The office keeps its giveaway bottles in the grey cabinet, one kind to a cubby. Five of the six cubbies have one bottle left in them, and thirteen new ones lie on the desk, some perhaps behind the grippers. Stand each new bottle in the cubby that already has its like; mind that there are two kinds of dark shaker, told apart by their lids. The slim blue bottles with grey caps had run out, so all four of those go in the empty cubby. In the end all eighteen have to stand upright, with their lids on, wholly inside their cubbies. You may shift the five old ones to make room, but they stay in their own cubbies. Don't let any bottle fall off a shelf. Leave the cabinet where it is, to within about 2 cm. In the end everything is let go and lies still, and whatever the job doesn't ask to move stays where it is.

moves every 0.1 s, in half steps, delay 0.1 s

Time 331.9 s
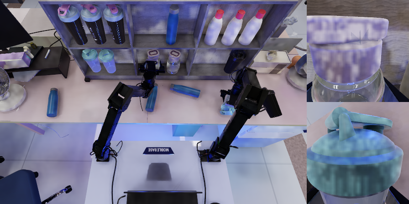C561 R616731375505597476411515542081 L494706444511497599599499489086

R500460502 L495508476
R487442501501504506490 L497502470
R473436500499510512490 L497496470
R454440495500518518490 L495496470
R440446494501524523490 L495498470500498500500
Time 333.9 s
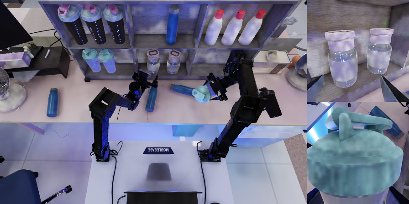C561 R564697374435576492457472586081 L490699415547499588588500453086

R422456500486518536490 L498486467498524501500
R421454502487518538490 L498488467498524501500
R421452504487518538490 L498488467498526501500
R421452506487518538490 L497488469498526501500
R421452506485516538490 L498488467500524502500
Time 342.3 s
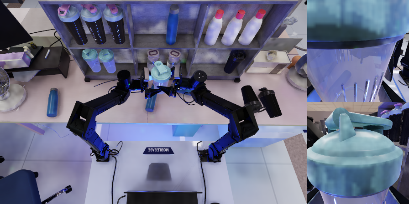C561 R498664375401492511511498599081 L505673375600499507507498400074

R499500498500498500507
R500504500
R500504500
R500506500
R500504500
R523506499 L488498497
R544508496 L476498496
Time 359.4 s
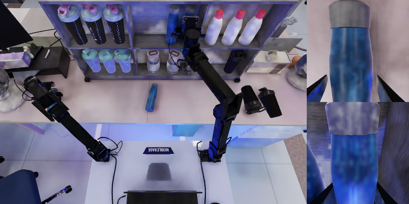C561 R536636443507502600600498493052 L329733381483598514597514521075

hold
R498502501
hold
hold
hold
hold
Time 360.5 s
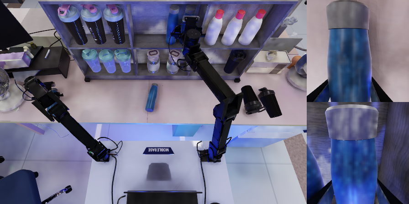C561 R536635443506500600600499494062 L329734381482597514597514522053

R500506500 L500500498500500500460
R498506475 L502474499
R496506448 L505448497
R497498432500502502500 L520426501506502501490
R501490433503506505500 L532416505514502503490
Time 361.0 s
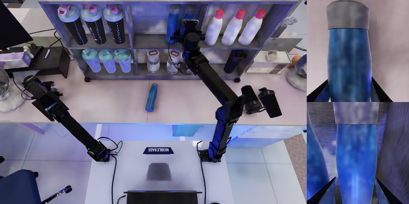C561 R535638437505503600600497495062 L330730380483598513597513522053

R505496452503506505500 L531430509514502501490
R518510459503514513500 L540442511516502500490
R530520460502524519500 L553446512518504500490
R531516464504524519500 L546448515518504500490
R534514471506524520500 L544444523522504503490
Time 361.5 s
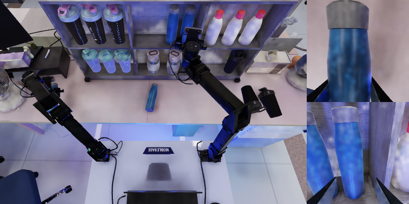C561 R538639426515502599599505485062 L340717382483596523597512521053

R539518474505526524500 L551450518522504501490
R534518479504524519500 L549454518518504500490
R534520479504524519500 L550452524522504503490
R538524478503526521500 L555454521522504503490
R535520482504522519500 L551456520520504501490
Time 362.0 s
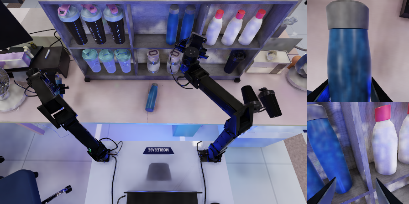C561 R546643421532503595593520468062 L351709384483592535597510520053

R537522482504522519500 L550452522522504501490
R541526481503526521500 L557454521522502501490
R539524482502524519500 L553458521520504501490
R541528483502524519500 L552456524522504501490
R543532483501526521500 L557456521524504502490
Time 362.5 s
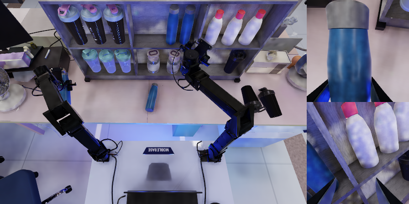C561 R554648417547506588581535454062 L364701388484587547598508519053

R539528484502524519500 L551460520520502501490
R539530484502524519500 L554456523522504501490
R543530483501526521500 L557456521522502501490
R541528485500524516500 L551458520520502503490
R541530485500524516500 L550456522522502503490
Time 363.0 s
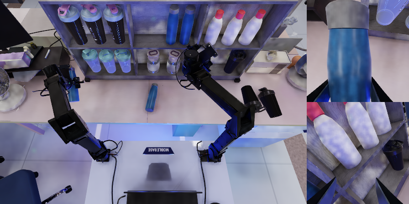C561 R563653414561513578565548442062 L378694391485580558598505517053

R541534485502526519500 L555456521522502503490
R536530486500524516500 L547460517520502503490
R539530484501524515500 L549456520522502503490
R539530484502524517500 L553456519522502503490
R534526485501522513500 L549458520522502501490
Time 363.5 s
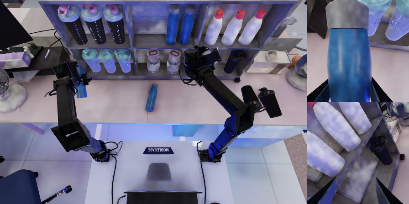C561 R571659411570521568547558434062 L391688394486573567599504516053

R537528484501522513500 L551456520522502501490
R539530482501524515500 L555454521522500501490
R535526483499522512500 L551456520522502501490
R537530482499524514500 L549454520522502501490
R541532483500526516500 L553454519522500503490
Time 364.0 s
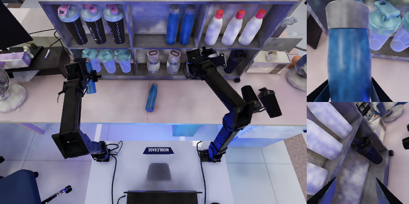C561 R579664408577529556528565429062 L404681397488563577599502513053

R537530484501522515500 L549456518522502501490
R539532482500522516500 L549452518522500501490
R541532481502524519500 L553450521524500502490
R537530482498522516500 L551454518522502501490
R537532482498524516500 L549452518523500499490
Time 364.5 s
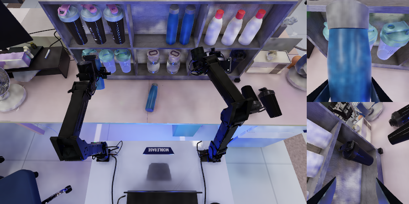C561 R588670405581540543504569428062 L418674400490553584599502511053

R539534480500526516500 L553450519525498500490
R535530482499522514500 L549454518523500499490
R539530482499522514500 L549452518523500499490
R541530483500524518500 L554450517525500500490
R535528483499520514500 L550454516523500499490
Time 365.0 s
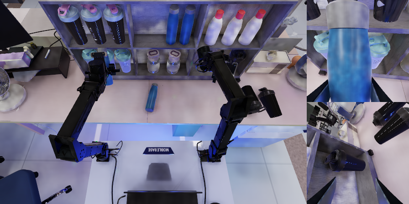C561 R596677403581551530481570432062 L431668403491543590600501509052

R538530480496522516500 L549450518523500499490
R538532480498524518500 L553450519525500500490
R535530482496520516500 L549450518523500499490
R535530482497522514500 L549444518525500498490
R537532482498524516500 L553442519525500498490
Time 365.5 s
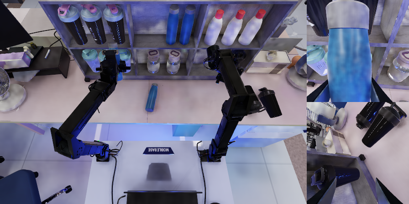C561 R605683400577562517459567439062 L444662406494531595600501507052

R533530481496520516500 L550446516523500497490
R538528480498522516500 L550446516523500499490
R539530480498524518500 L554442517525500500490
R533528481496520516500 L550448514523502499490
R536530480496522516500 L551446512523502497490
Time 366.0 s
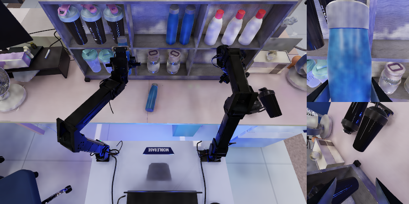C561 R614689397569572505439562450062 L458656410496519598600500505052

R536530480498524518500 L554442515525500498490
R531530481496520518500 L549446511521500497490
R536530478496520518500 L551446512521502497490
R538532478497522520500 L555442513523500497490
R531528481496520516500 L549448511521500497490
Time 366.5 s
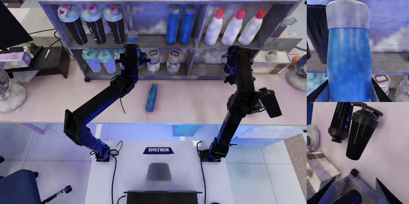C561 R622695394558582496423553464062 L471649413497507600600500503052

R534530479496522518500 L551448510521502497490
R536534480495524519500 L553444512523500497490
R532530479496520518500 L547448509521502497490
R535532475494520517500 L550450507519502498490
R531530481495520519500 L545448509519500498490
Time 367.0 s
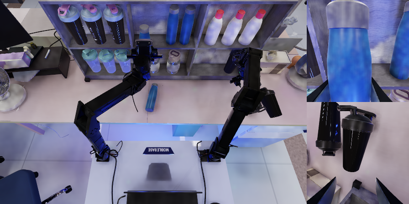C561 R631702392544589489411542480062 L484642416499495600600500501052

R531532481495520519500 L548450507517502498490
R519522480495512513500 L526462502513502497490
R515516481494508509500 L518464502511500496490
R514518485494506509500 L520464503511500496490
R516522483494508509500 L522466503509500496490
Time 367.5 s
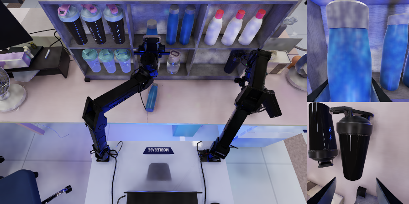C561 R638706390534593486406533491062 L493637418500488599600500500052

R517518481494508507500 L520470501509500498490
R511514486494506507500 L514472501507500497490
R509512486494504507500 L511472498507500497490
R508514485492504506500 L511474498507500497490
R508514485492504506500 L513474499507502497490
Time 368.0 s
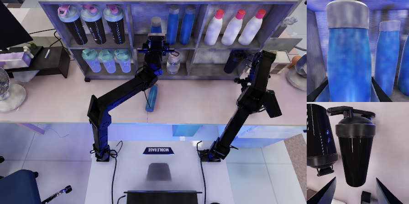C561 R642709389529595485404529497062 L497635419500486599600500500052

R508514485493504504500 L512476501507502497490
R501510486493502504500 L506476499507502497490
R499506487493500503500 L503478497507500497490
R496504489493500503500 L499478496507500497490
R497504487493500503500 L499478496505502497490
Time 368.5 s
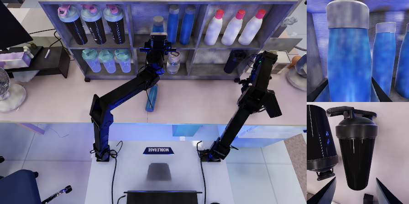C561 R644711389527595484404527499062 L499634420500485599600501500052

R497504487493500503500 L497478495505502497490
R495504486493500503500 L497480497505502497490
R496504491 L499482496505502497490
R497502493 L499484496
R501502496 L499488498
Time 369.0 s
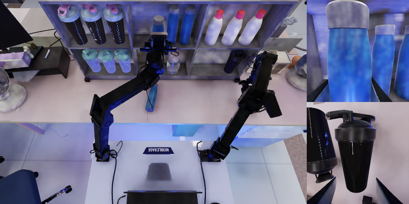C561 R643711387526595482403526498062 L500633420501484599600500499052

R500500498 L499494498
L500496500
hold
hold
hold
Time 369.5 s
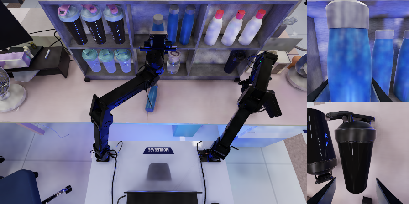C561 R643711387526595481403526498062 L499631419501482598600499499052

hold
R507516497500500500526 L501502521
R513530497500498500526 L500502543
R517536496502498499516 L500508560
R519532498 L502516562
R516530500505498497500 L507514559
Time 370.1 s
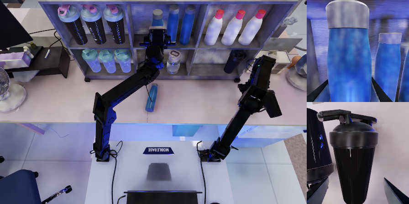C561 R645718385525595479403525498087 L499630427501481598600499499052

R516530502 L506510555
R512516503 L504510536
R512514503 L503514531
R510516500 L501512529
R511518498 L503514530
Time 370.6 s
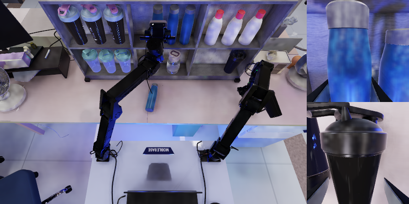C561 R647725384525595480403525497087 L499631436501482598600499499052

R508508502 L501514521
R507504504 L503516515
R505504503 L501516515
R506508501 L503516515
R508508502 L500516516
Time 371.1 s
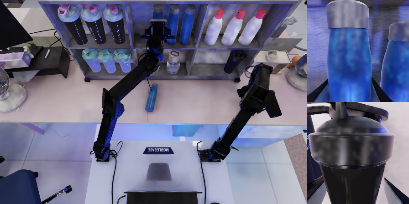C561 R648729383525595480403525497087 L500632440501482598600500499052

R508508502 L500516516
R506506501 L501514515
R504502501 L500512508
R503498503 L501510504
R503496505 L501508504
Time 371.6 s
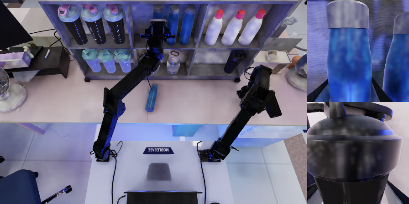C561 R649731383526595480403525497087 L500634443501482598600500499052

R503494505 L501508504
R503494505 L501508502
R503494505 L500506502
R503494505 L500504502
R501496502 L500504502
L500504502
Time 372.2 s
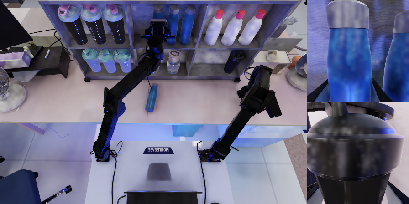C561 R649731383526595481403526497087 L500634443501482598600499499052

hold
hold
hold
hold
R498500500500500500460 L500500500500498500514
R500500500500500500460 L500500500500498500510
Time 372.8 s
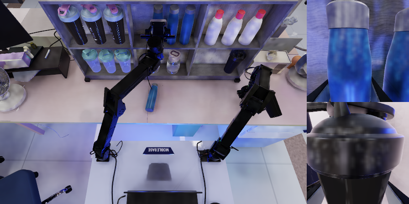C561 R649731383526595481404526497083 L500635443501483598600499499053

R498502500500500500460 L498500500500498500508
R498500500500500500460
R500500500500500502460
hold
R498480501 L501506486
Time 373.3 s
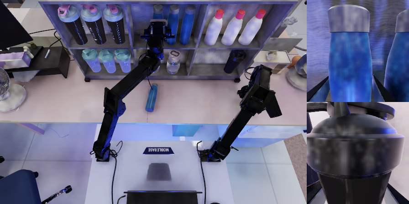C561 R649730383526595481403526497079 L499635443500482598600499499062

R496462501 L500508473
R488446506498492491490 L500502463
R480440506498484483490 L499490459
R475444511498472473490 L497492458
R476454513499468467490 L499498461
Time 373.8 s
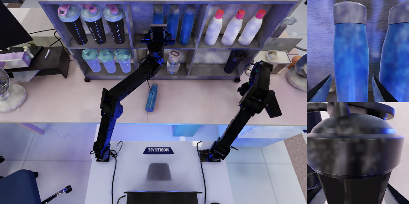C561 R646722384531593483405530491079 L500637437500483599600499500062

R480466514500468465490 L497504460496502501500
R480470516498468465490 L497508458493502503500
R481472518498468465490 L495516460485502503500
R481474518500468463490 L497526462476504505500
R479476518500468463490 L497536469472504506500
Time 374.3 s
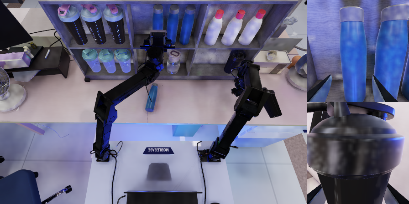C561 R638716387554584493420549466079 L499639428502489599600501498062

R479474520501468461490 L497540470470504505500
R479474522501468461490 L498546473470506505500
R479474522503468462490 L496548474470506505500
R479472522503468462490 L496544474470506505500
R479472522503470462490 L500544475470506505500
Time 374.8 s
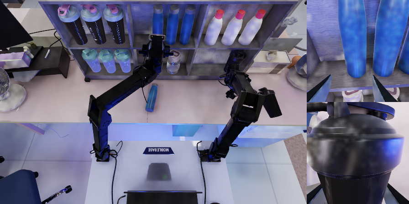C561 R630714390572569510446565447079 L498648421505511599600504495062

R476472523503470462490 L500544475470506505500
R474472523502470464490 L498542475470506503500
R474470523502470464490 L496540474470506503500
R474470523505470462490 L496540474469506503500
R474470523505472462490 L496540474469504503500
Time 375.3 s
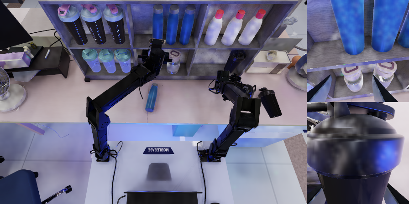C561 R622712394580551531478573435079 L498658416508534594599506489062

R472470522506472464490 L495542476470504503500
R473468520506474466490 L495550478470502505500
R473468520506474466490 L495554478468502505500
R471470520507474469490 L493552476468502505500
R469470519507474469490 L493550478469502503500
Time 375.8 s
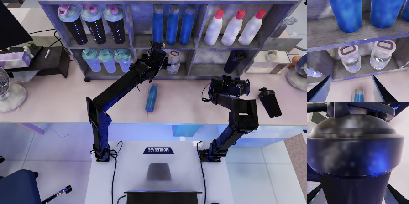C561 R614710397580533551512573433079 L497666411510554584599506485062

R466472521507470469490 L493550478468502505500
R464476524505468468490 L493552478468502505500
R462474524505466468490 L491552475468502505500
R458472523505466468490 L491550475468502505500
R458474521508466467490 L491550475468500505500
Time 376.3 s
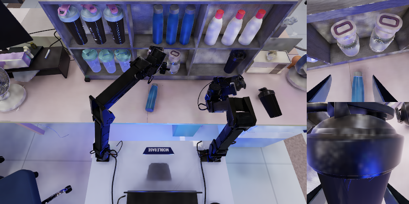C561 R606708400570516569544566439079 L496676406510572569598504482062

R456474521508466467490 L491552475468500505500
R456472521507464469490 L492552473468500505500
R454470520507464469490 L491550475468500505500
R454474520507464469490 L491550475468500505500
R457474519507466469490 L490550473468500507500
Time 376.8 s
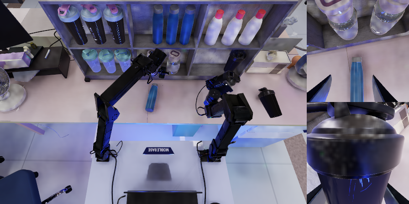C561 R597706404551503586572552455079 L495686402508586551598502481062

R455472516507464469490 L490552473468500507500
R456472514508464467490 L490552471468500507500
R454474514508464467490 L488552473466498506500
R451474515507464469490 L488550471468498507500
R451474515507464469490 L488550471468498507500
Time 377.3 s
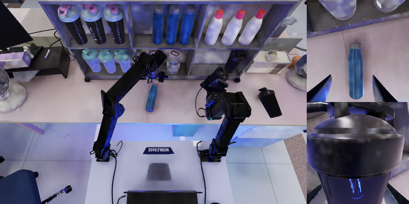C561 R587705408526496596592532477079 L494697398505595530598501480062

R451474515507464469490 L490550471470500505500
R452474513507464469490 L490550471470500505500
R456474512509468471490 L492544473474500504500
R465478510507476479490 L493534478481500504500
R471478508508482483490 L494524482485500505500
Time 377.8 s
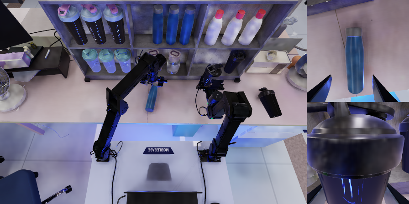C561 R577703411499494600599512501079 L493707393503599511598499481062

R474478506507486487490 L493522484486500505500
R476476507509488490490 L491520484488500506500
R480476506508488492490 L493516486491500504500
R478478505508488492490 L493516486491500504500
R478476505508488492490 L493516488489498504500
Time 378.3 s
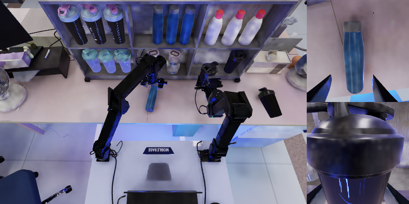C561 R573703413489496599599504511079 L493710392502600506598500481062

R480476506510490492490 L493518488489498504500
R485476505510492494490 L493514488491500504500
R489478502509494496490 L494506488493500503500
R494482501509498498490 L494506488493500503500
R496480501508498500490 L494506488495500503500
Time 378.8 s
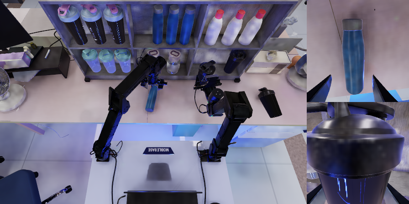C561 R571703413484496599599499516079 L493712391501600503598499481062

R496478499508498500490 L494506490495500503500
R496480499508498500490 L494504492
R498482500508498500490 L496500493
R498488500506498499490 L497500495
R498492500
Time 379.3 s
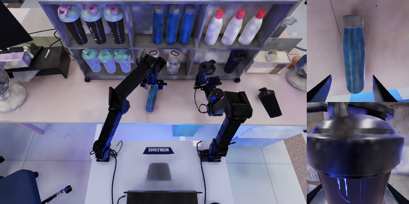C561 R570700413484493598599499516079 L492713390500600501598500481062

hold
hold
hold
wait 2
R501500523500498500490 L500512500500498500512
R502500546500494500490 L499526498500498500512
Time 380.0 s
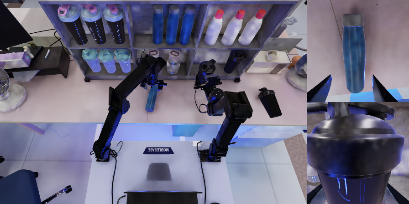C561 R570700414483492598599498517079 L492714390500600500598500481064

R501506558498494500490 L501534502502498500507
R500510560 L503532505
R498510559 L504532507
R497508559 L503532507
R497508557 L502532509
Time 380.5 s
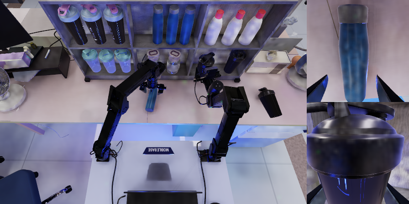C561 R570699428481491598598498519079 L491722389499600499598501482073

R498506553 L502528509
R500508537 L502516509
R499510531 L503516507
R498510528 L501518506
R498508528 L501520506
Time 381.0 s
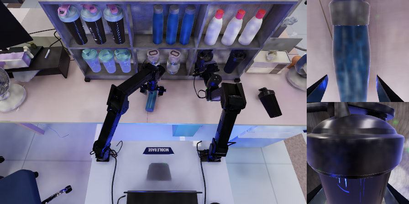C561 R570700438480491598598498520079 L492728389499600499598501483073

R498506518 L501512506
R499510514 L501510506
R499512514 L501512506
R499514514 L501512506
R499512514 L501514506
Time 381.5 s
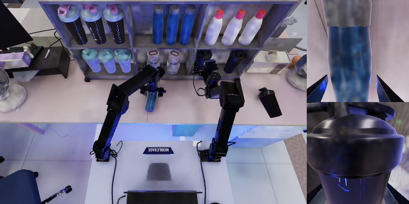C561 R570701442480492598598498520079 L492731389500600500598500483073

R499512514 L499516504
R499510512 L499514504
R499508506 L499510504
R498504501 L501506506
L499506504
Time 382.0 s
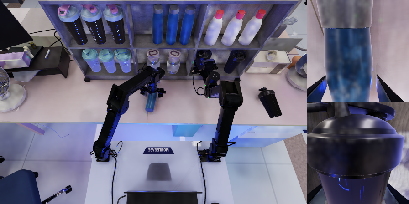C561 R570703444480492598598498520079 L492733389500600500598500483073

L499506504
L499506504
L499504504
hold
hold
hold
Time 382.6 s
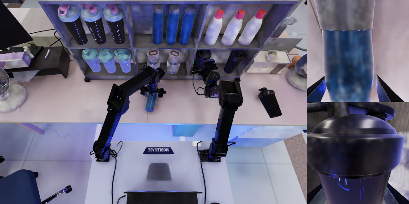C561 R570703444480492598598498520079 L492734389500600501598501483073

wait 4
R500502500500500500514 L499500498500500500460
R500502500500500500509 L499500498500500500460
R500502500500500500508 L500500500500500500460
L500500500500500500460
L500500500500500500460
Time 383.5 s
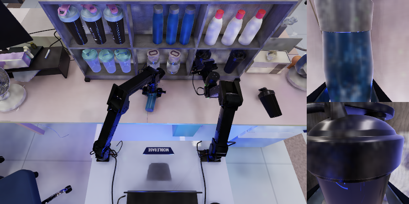C561 R570703444480492598598498520087 L492734389500600501598501483051

L500500500500500500460
hold
R507502479 L500484500
R510504459 L500468500
R512502447 L500454500502500499490
R511492445 L498448500504500499490
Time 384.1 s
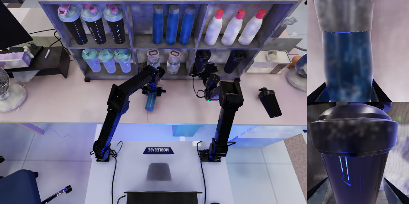C561 R571706439480494598598498519087 L492731390499600500598501483051

R519492443499498498500 L497438505513498497490
R528496441491500496500 L497432512521498497490
R540496444483500494500 L497432514526498496490
R549504448477502493500 L499436514528498496490
R556510454473502494500 L498436516530498497490
